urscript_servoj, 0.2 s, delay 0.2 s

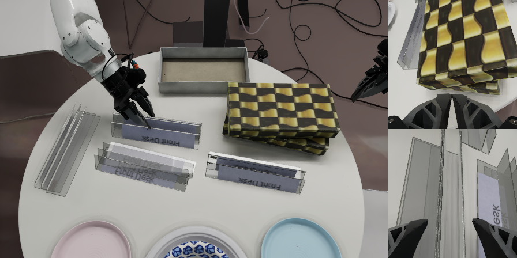R joints -59 -34 41 -82 6 -1 41, 505 -207 54, 44 54 -71, 89 -16 43, 42. L joints 37 -28 -27 -58 -23 -31 -63, 498 330 136, 30 -65 -70, -90 4 -43, 0. Camera 964 -94 803, -50 1 -87, 2 100 0
servoj([-1.0240, -0.6016, 0.7197, -1.4239, 0.0989, -0.0098, 0.7177]) # right
rq_move(105) # right
servoj([0.6428, -0.4859, -0.4667, -1.0182, -0.4048, -0.5382, -1.0931]) # left
rq_move(255) # left

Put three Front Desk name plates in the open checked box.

servoj([-0.9829, -0.6940, 0.6922, -1.3136, 0.0584, -0.0331, 0.7159]) # right
rq_move(158) # right
